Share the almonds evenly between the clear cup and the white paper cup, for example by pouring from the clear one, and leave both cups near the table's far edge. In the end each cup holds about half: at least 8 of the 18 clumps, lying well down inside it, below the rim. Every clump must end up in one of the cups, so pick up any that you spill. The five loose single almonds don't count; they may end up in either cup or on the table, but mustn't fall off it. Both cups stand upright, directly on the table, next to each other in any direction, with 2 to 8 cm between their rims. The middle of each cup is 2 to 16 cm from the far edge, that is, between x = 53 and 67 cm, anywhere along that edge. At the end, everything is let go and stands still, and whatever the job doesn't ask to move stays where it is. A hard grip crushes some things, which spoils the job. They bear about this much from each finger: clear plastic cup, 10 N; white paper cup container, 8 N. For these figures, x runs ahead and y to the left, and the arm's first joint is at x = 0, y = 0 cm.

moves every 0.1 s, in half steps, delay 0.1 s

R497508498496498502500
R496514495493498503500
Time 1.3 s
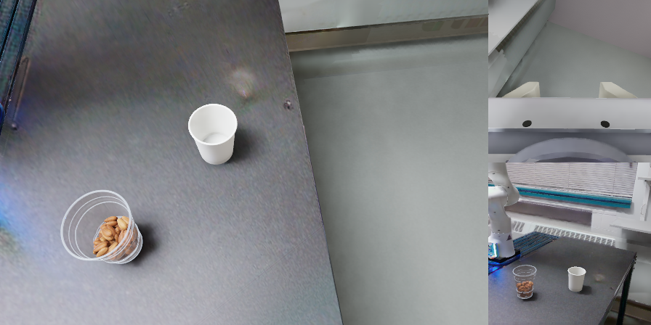C563 R511492387576562518538479410080e363471340

R489536488483494508500
R481554481472492511500
R475574473462488516500
R469586467456486518500
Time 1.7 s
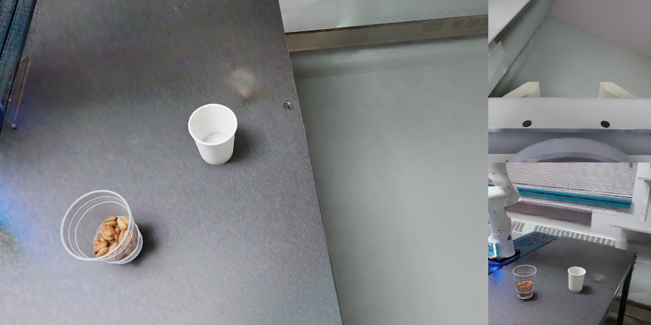C563 R510498386573567515542473413080e363471340

R473564471464488513500
R469566467463488515500
R467570463458488514500
R469554467467490512500
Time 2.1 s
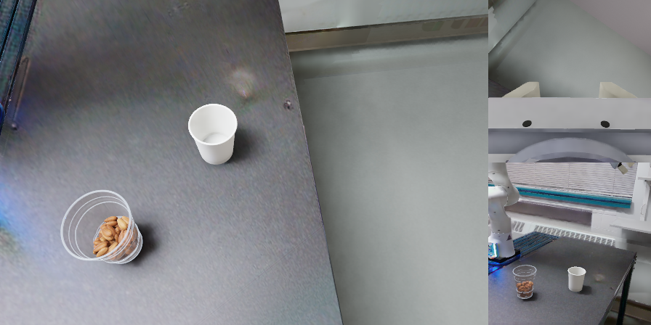C563 R508508383567573508549464421080e363471340

R467560463464490513500
R463566461460488515500
R467552466467490512500
R464558466464488513500
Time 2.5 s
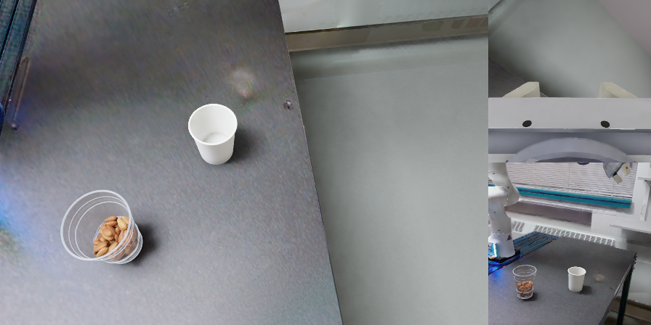C563 R505518380562578499556455430080e363471340

R464564463458486514500
R468550468467490512500
R466558467464490513500
R466566465460488515500
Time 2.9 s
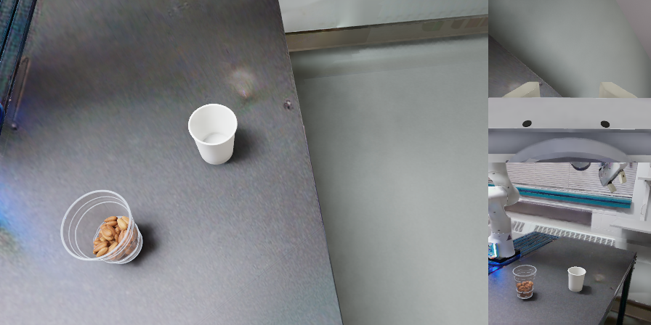C563 R501527376557581489562448441080e363471340

R472552469467490512500
R472560469465488514500
R472566466460486515500
R478552470467490512500
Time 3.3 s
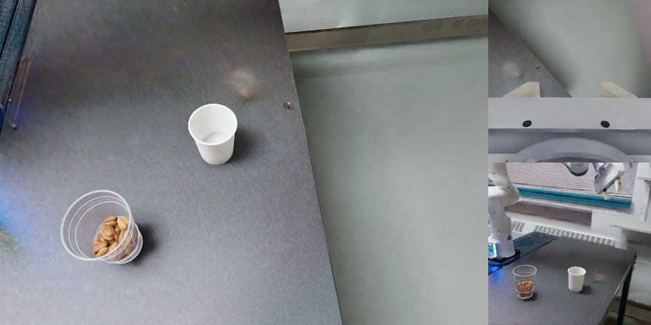C563 R497537372552582477569443455080e364472341

R476560471464488516500
R473566467462488516500
R480552471468490513500
R478560470465488514500
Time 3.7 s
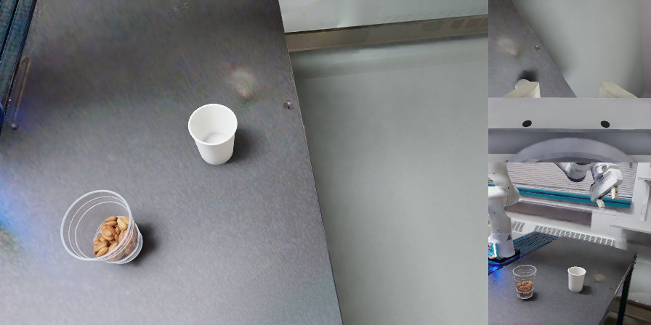C563 R494547369548581466576442469080e366472341

R476566466460488515500
R480550471467490512500
R477558472465488514500
R477564469463488515500
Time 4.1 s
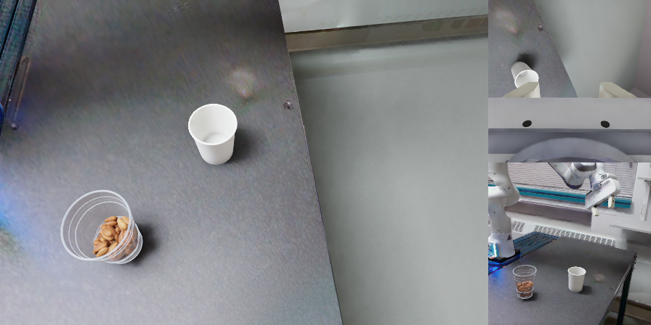C563 R492555366545578456580444481080e368472342

R479550473469490512500
R477558472465490514500
R477564469461488513500
R483548475469490512500
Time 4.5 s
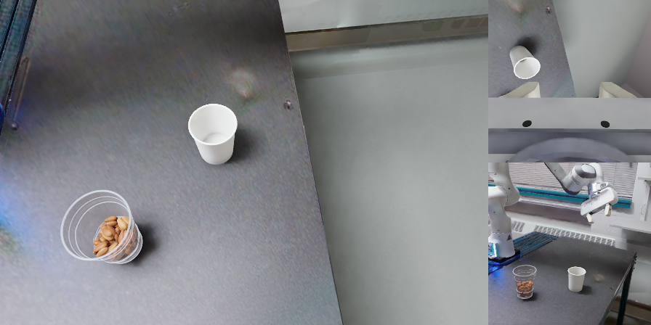C563 R488565362542572445585448497080e372473343

R480558476467490512500
R476564474463490515500
R480548478468492510500
R478558479467490512500
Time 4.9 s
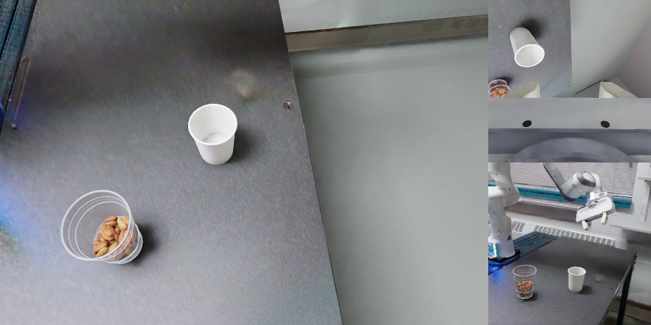C563 R485575358540566436589455509080e377475343

R479562477462488512500
R482548479469490509500
R479558480466490509500
R479564477462490512500
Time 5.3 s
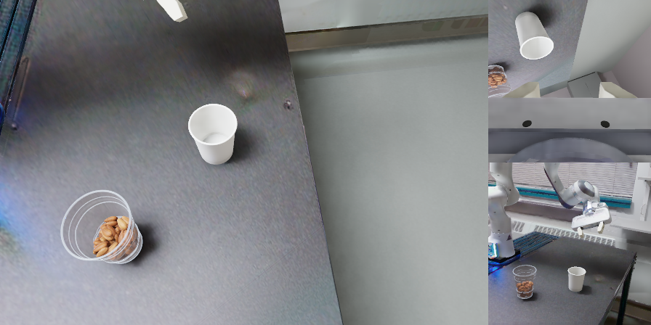C563 R483582355539559429591463520080e383477345

R483548482470492507500
R481558481466490509500
R480564478463488510500
R484548481470490507500
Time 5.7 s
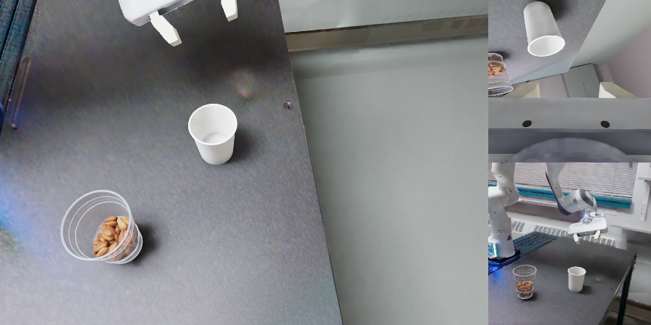C563 R480591352539549423592473530080e390480346

R482558479466490509500
R481564474463488510500
R485548479470490507500
R486560477469490509500
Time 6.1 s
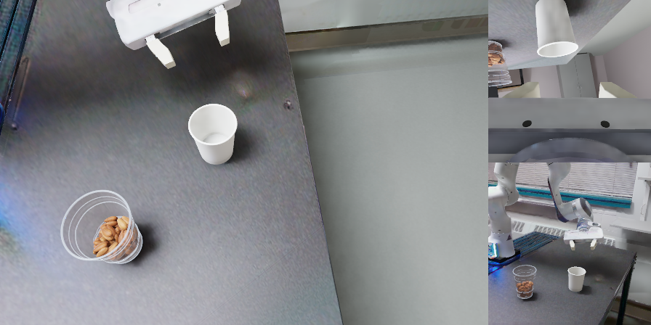C563 R477601350541539418591485538080e397485349

R490566475469490509500
R494554480474492505500
R499566478479492503500
R507570481483494501500
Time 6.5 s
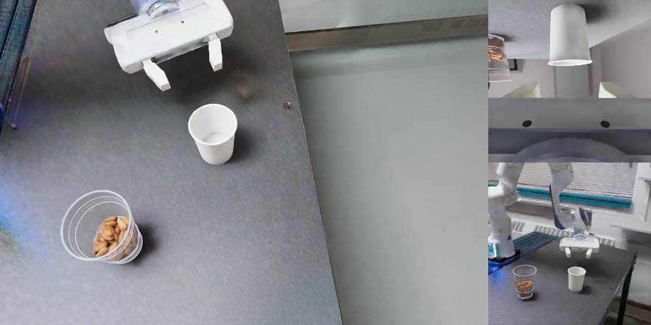C563 R473611346543530415590497544080e406492352

R512572481486496500500
R515568483489498498500
R517560487493498496500
R518550490494498494500
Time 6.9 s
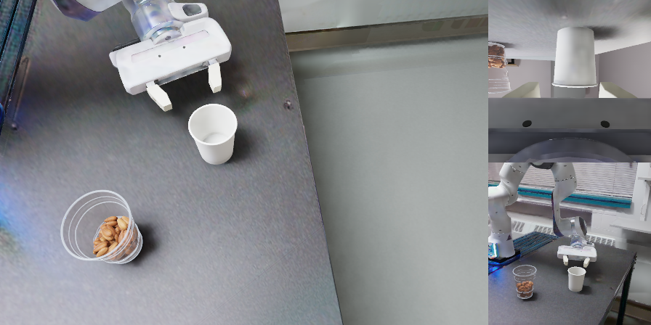C563 R473622343543527414589502546080e412499353

R517538492494500494500
R516530493497500493500
R515522495497500493500
R514518497497498493500
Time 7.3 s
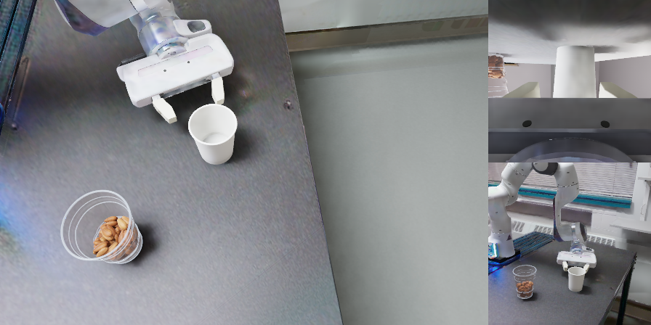C563 R474628342543527414589502545080e416504354

R512516496497498493500
R512516496497498493500
R512514496497498493500
R511510497497498493500
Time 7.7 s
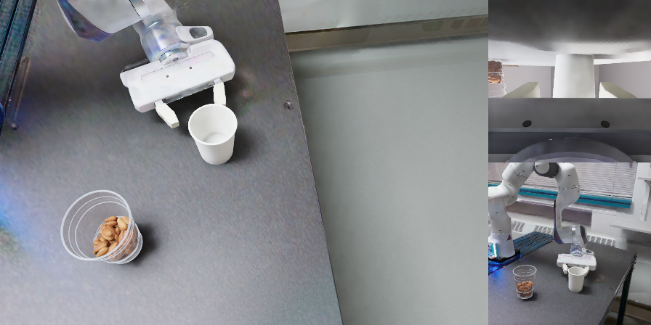C563 R475630341543526414589502545080e418506355

R511504497496498495500
R508500498
R508496498
R508494498
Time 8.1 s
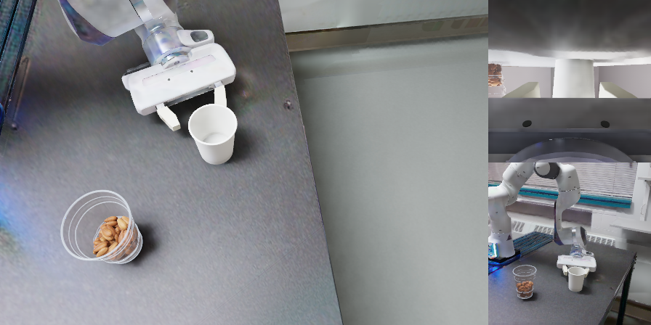C563 R475632341543526414589502545080e418507355

R508494498
R507496500
R504498500
hold
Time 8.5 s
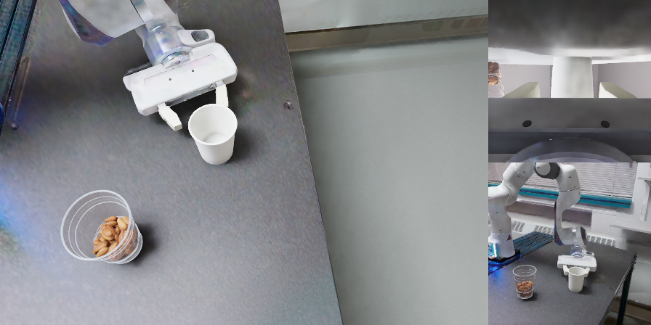C563 R476631341545524414589501546080e418508356

hold
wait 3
R504508498
R508518495
R515532488
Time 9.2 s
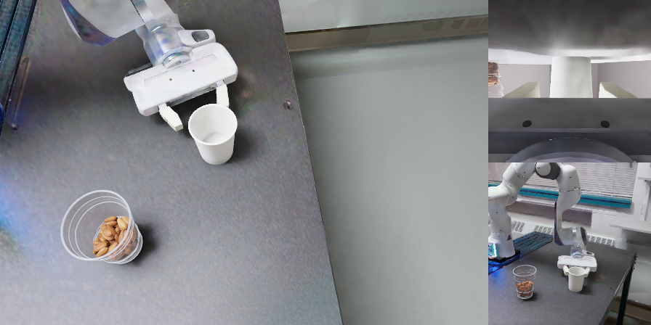C563 R476632341545524414589501546080e419508356

R521544485
R524540477
R524534473
R523522470
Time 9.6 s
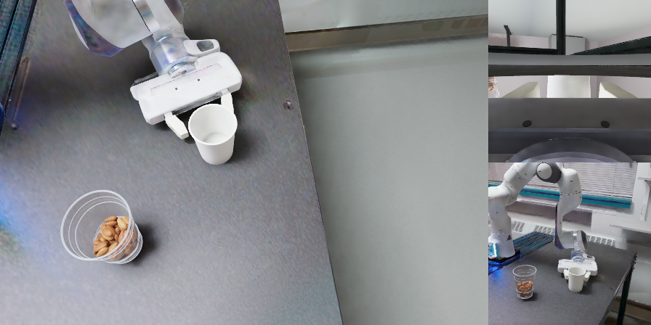C563 R479636338545522414589501546080e421512356

R522514469506502501500
R515510476508502503500
R512506477508502503500
R508506479508500503500
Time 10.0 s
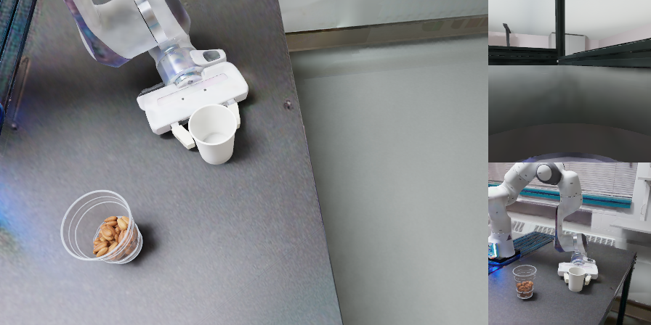C563 R482637334545521413589500546080e423514355

R505506480507500504500
R503506480507500504500
R501504479507502504500
R501502479505500503500
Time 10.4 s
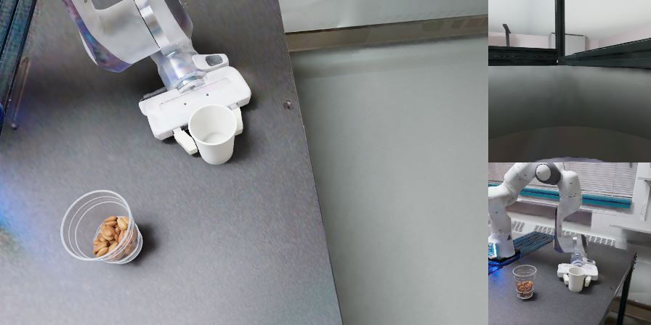C563 R483637331545521413589500546080e423514354

R499502483505500503500
R497502489507500504500
R497504493507500504500
R495504497507500504500
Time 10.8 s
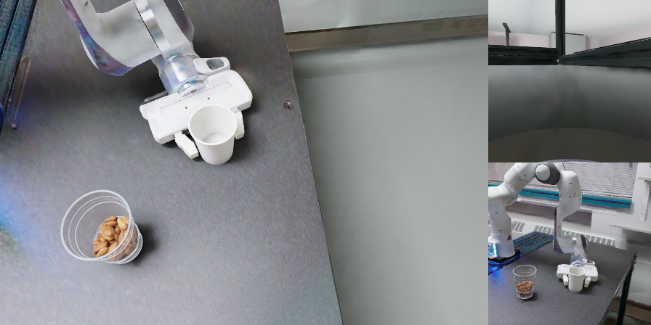C563 R483637330545521413589500546080e423514353

R495504497507500504500
R495504497507500504500
R495500497505500503500
R495498497503500502495
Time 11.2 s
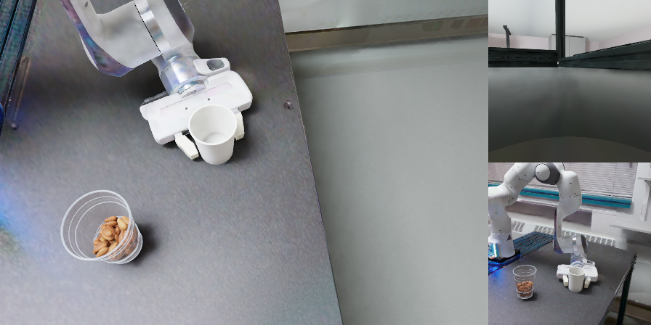C563 R483638329545523414589500546080e423514353

R496494500502500501495
R494494501502500501495
R496492502502500501495
R498492503500500500495
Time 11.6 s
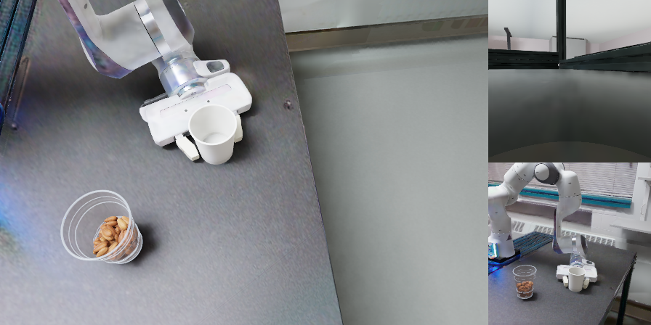C563 R483638329545524414589500546074e423514352

R499494502500500500495
R499496502500500500495
hold
hold
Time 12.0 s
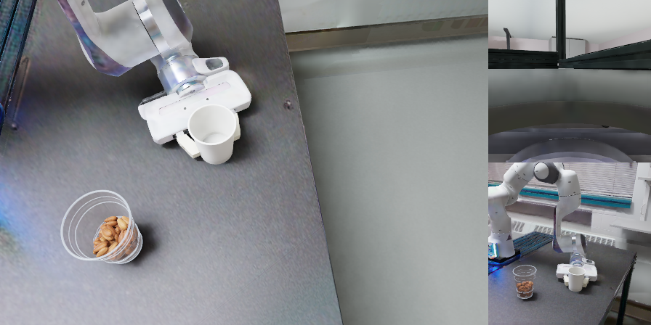C563 R483637329545524414589500546068e423513352

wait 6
R503492495
R505482489
R514466466500504500500
R522450445500506500500
R529452424499512502500
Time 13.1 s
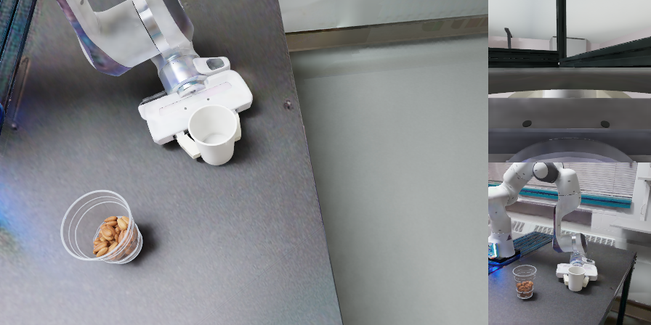C563 R484635327544524413589500545068e422511350

R531458411501514503500
R531470411501516503500
R535484413502518501500
R539494414502520501500
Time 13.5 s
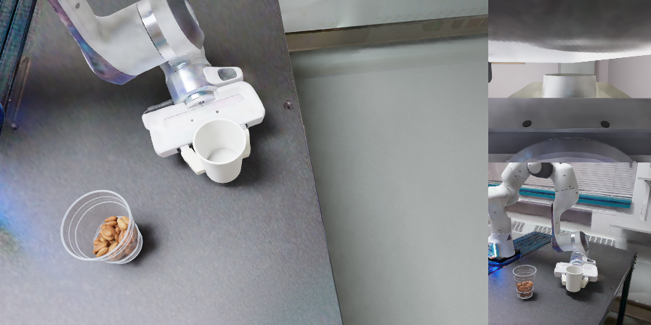C563 R488629315537524410592500538068e421508345

R544502414502520501500
R535508437502516501500
R535514437502518501500
R537518433501522503500
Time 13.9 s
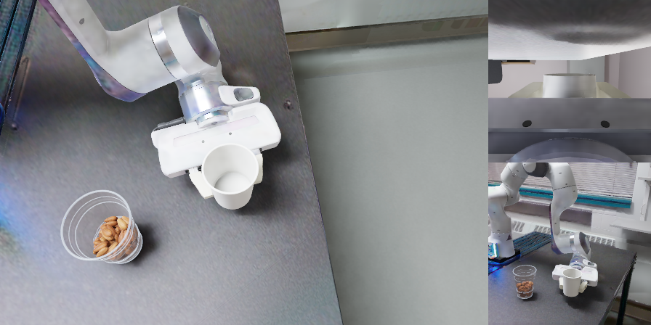C563 R492626302531524408595499531068e422508340

R541520422499524502500
R538522439499520502500
R538526434502520501500
R540530431502520501500
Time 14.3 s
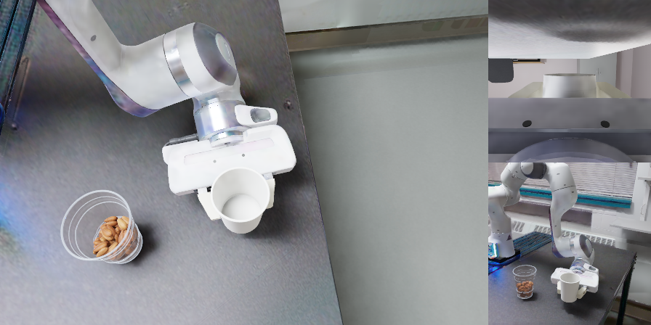C563 R496626291521524405598500522068e424511336

R543528428502522501500
R542536429502520501500
R537542441502516501500
R534546453499512502500
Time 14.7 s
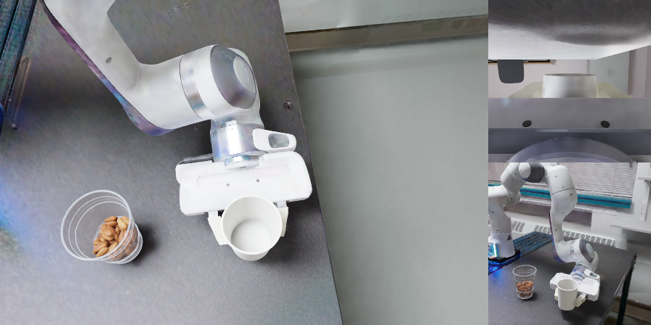C563 R500627281514524404599499514068e426515332

R527542467499510502500
R523542479499506502500
R520542487
R519540488
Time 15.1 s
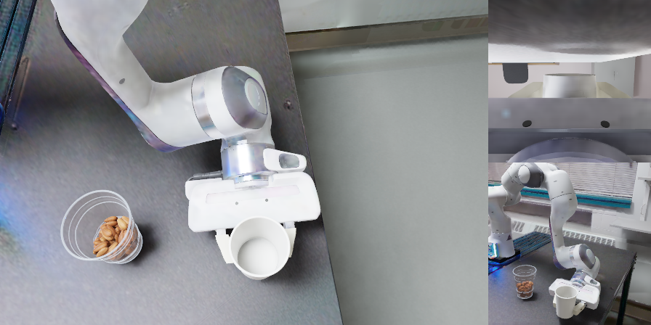C563 R502631276511524404599500511068e428520330

R516538489
R516536489
R515534488
R515534488
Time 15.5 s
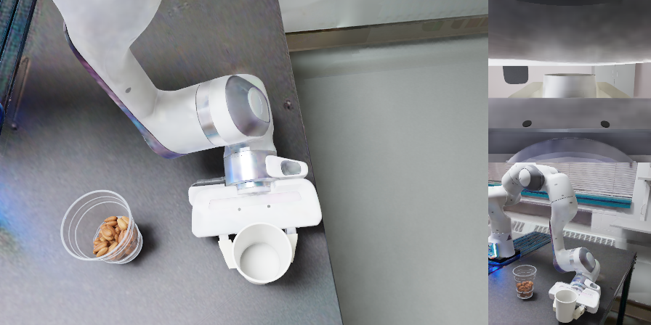C563 R503634275510524404599500511068e429523329

R514530492
R513524494
R512520496
R511518497
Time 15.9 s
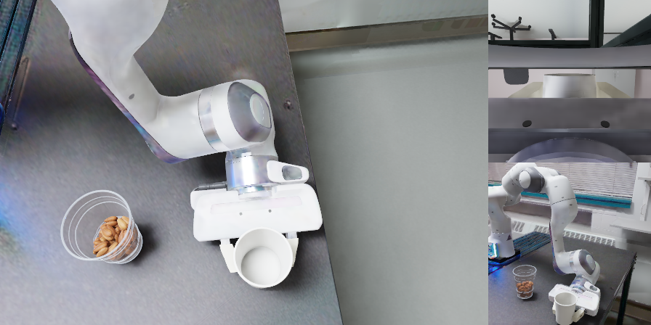C563 R503636274510524403599500510068e430525329

R511516497
R510516499
R508516498
R506512501
